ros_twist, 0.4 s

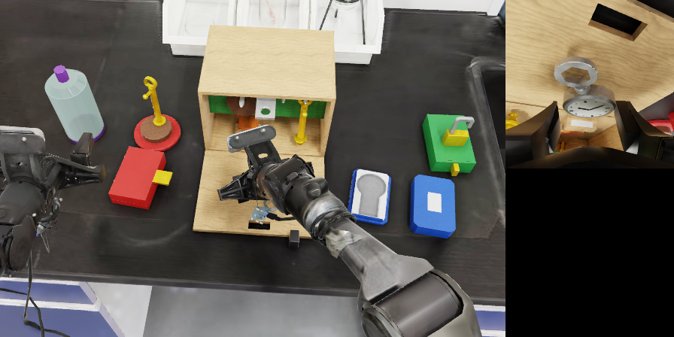R 515 8 50, 55 24 -80, -38 92 1, 50. L 460 306 217, 96 0 -29, 1 100 1, 63. Camera 17 -17 816, 56 4 -82, 7 -100 0

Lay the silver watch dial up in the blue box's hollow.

right_twist: {linear: {x: 0.022, y: -0.141, z: 0.001}, angular: {x: -0.01, y: 0.01, z: -0.46}}
right_gripper: {position: 0.039}
left_twist: {linear: {x: 0.000, y: 0.000, z: 0.000}, angular: {x: 0.00, y: 0.00, z: 0.00}}
left_gripper: {position: 0.063}
